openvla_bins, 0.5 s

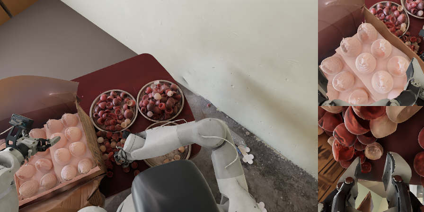R -193 271 1118, -43 42 80, 88 41 26, 35. L -440 99 871, 24 -46 86, 95 28 -12, 126. Camera 1169, -1 -42 -91

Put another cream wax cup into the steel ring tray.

124 133 136 128 128 128 68 128 128 128 128 128 128 255
